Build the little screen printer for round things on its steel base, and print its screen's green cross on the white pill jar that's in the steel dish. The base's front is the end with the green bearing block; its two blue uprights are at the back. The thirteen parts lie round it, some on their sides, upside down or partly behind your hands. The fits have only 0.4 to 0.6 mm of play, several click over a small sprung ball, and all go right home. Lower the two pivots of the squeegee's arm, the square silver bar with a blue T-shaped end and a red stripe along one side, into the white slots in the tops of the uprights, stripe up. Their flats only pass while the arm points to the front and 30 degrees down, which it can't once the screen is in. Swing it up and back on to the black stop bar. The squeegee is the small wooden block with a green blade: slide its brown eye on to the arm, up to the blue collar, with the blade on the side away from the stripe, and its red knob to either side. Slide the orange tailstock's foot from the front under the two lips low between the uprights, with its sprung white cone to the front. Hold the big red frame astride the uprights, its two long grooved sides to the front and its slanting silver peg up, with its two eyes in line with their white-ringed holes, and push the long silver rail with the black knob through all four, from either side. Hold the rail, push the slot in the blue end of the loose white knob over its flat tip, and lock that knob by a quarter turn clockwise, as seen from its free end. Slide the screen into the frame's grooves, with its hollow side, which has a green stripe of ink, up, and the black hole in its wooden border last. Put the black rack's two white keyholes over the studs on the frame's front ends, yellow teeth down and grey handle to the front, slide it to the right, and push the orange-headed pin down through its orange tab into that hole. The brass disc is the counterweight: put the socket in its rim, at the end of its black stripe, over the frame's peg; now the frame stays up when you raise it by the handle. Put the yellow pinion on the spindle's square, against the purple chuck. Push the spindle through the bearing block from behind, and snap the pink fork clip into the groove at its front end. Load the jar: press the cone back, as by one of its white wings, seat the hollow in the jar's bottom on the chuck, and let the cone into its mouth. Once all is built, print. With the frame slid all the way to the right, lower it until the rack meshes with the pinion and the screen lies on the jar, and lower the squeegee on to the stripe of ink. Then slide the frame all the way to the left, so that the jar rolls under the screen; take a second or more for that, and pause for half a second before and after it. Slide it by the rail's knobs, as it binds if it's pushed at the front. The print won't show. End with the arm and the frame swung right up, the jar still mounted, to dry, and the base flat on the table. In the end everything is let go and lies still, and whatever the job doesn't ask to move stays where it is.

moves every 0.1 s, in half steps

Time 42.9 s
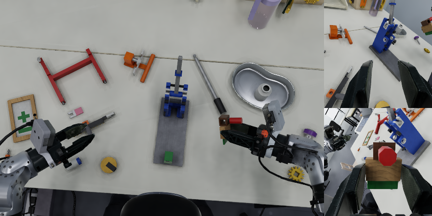C573 R534691298410526536542575551042e580668241 L460691297580521556559463428033e424688229

R432478507494514546490e488584493 L548486492520482539500e501494482
R436480507494514544490 L552490491524484537500
R438482505494514540490 L554494493528484535500
R440490503494512540490 L556500491531486528500
R444494501494512536490 L560506491535488526500
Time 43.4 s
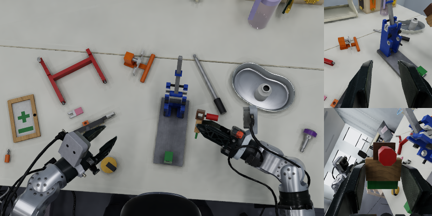C573 R518688300412492547515589543042e569695239 L473689295564528571575498433033e425688227

R444502501494512536490 L556510495539488522500
R440504501492512540490 L562506493543492514500
R442510499492512540490e417560476 L564494495550494497500
R444514499492512538490e409552475 L560500489550494493500
R452514496494510538490 L555516485544496492500e538616498
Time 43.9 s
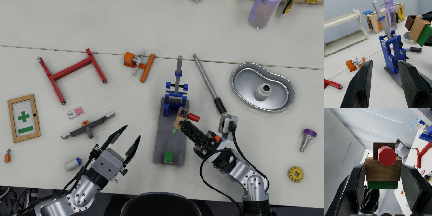C573 R508689302426468559490592537042e553708235 L485689295557505582578525443033e421680234

R462510496496510538490 L553530485542498498500
R470508492497504524490 L552526489544500498500
R477502489499498510490 L549518487544504494500
R481498489 L537512486530506496500
R481496487500494502490e482504495 L531510488528506493500
